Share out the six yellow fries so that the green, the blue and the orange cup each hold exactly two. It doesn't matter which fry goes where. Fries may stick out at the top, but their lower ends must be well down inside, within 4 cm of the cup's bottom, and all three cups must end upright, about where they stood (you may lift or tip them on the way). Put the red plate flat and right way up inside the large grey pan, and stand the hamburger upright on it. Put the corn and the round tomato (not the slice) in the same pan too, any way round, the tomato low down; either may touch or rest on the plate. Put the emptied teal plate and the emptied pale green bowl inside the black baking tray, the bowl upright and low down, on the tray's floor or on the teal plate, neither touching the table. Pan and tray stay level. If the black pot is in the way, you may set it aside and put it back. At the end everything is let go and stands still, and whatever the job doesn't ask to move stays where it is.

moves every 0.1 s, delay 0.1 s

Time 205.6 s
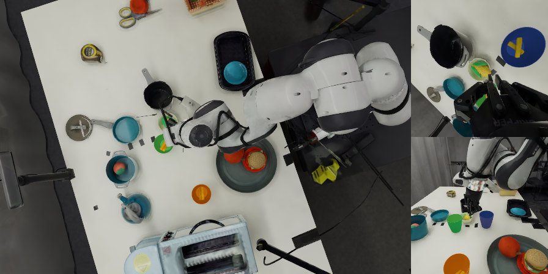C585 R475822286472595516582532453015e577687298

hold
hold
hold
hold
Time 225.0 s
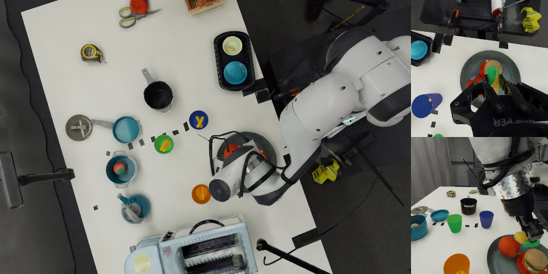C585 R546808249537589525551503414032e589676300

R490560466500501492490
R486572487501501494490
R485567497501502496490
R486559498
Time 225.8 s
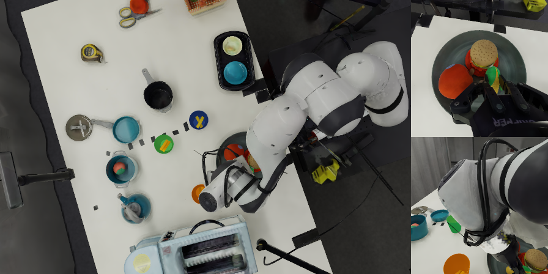C585 R544834243544586525551499414032e572695295

R493509493
R494509494
R495509495
R497508497
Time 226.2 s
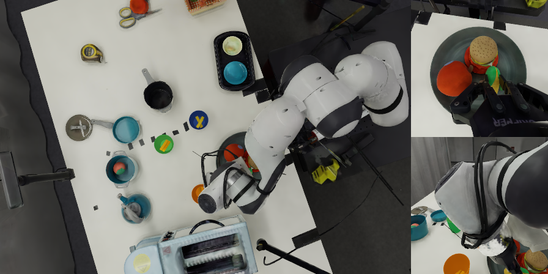C585 R543835242543587526550500414032e571696294

R498505499
R500503500
R500503500
R500502500
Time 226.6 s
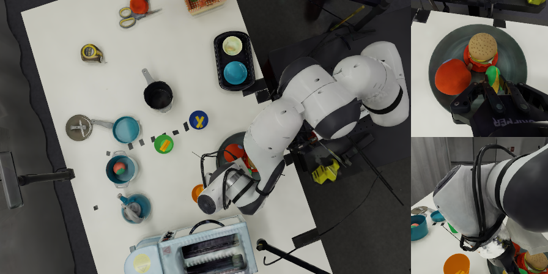C585 R542835242543587525550500414032e571697293

R500502500500500500520
R500501500500500500520
R500501500500500500520
R500500500500500500514
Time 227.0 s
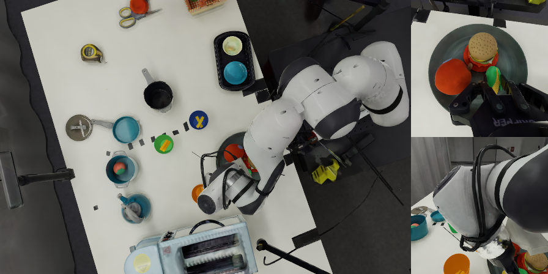C585 R542836242543587526550500414047e570697293

R500486500500500500505
R500473500
R505450503498500504500
R511430507496499507500
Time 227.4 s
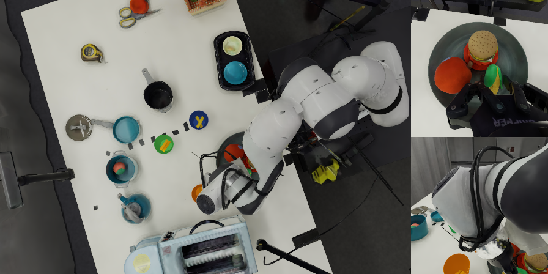C585 R540834241542587525550501414052e573694294

R522416514490500517500
R524430518490500516500
R532431528487499523500
R530452530491499518500
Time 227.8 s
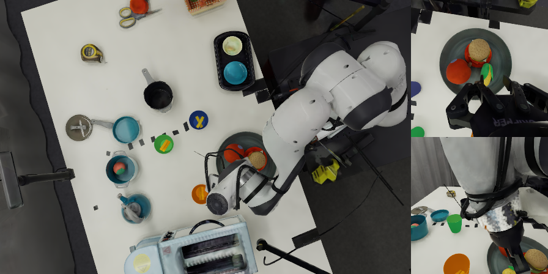C585 R541817238530594516550499413052e584681298

R532455533490499520500
R531455535490499522500
R528461533492499519500
R523466535496499517500
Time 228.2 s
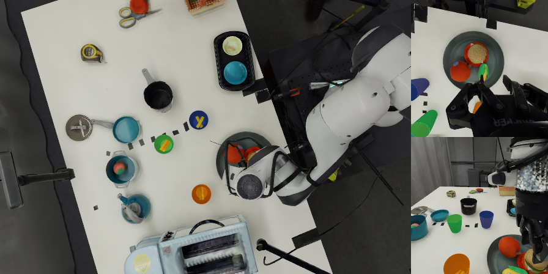C585 R547803241510599501550495413052e609666301

R517477532500500512500
R512488525501500507500
R509495518501499504500
R507499513
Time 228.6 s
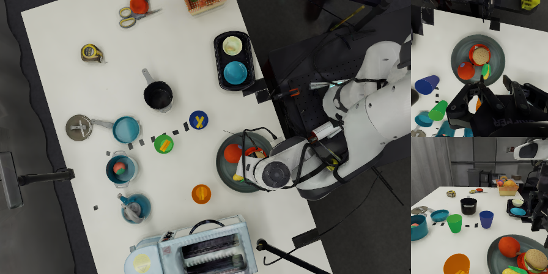C585 R549797246500600500550500413052e626662301

R507501510
R507501509
R505500508
R503499507
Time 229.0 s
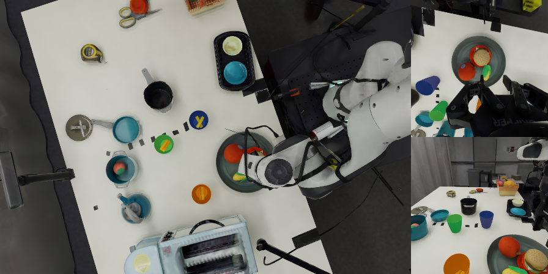C585 R551798247500600500551500414052e628661301

R501498505
R499498503
R499499500
hold
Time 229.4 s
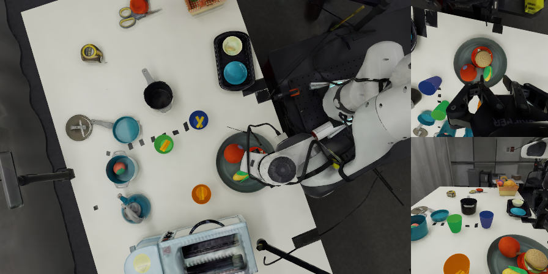C585 R551797249499600501551501414052e631661300

R500501498
R500501498
R500501498
R500501498
R500501498
R500501498
R500501498
R500501498
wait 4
